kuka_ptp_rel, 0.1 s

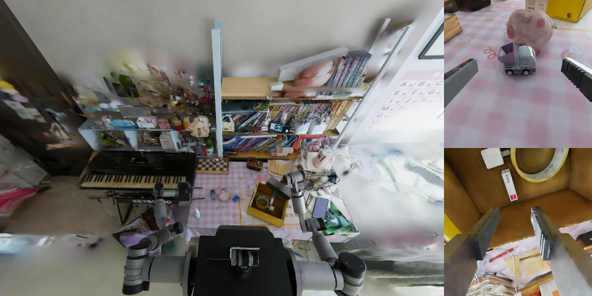R joints 150 -85 -105 -82 15 125 -126, 484 -268 151, 26 -4 -96, 61 78 13, 30. L joints -120 -93 65 -69 -53 98 88, 520 234 77, 24 -89 -39, -97 -26 -1, 79. Camera -112 44 1203, 70 4 -72, 4 -100 -2

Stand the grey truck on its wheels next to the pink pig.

END
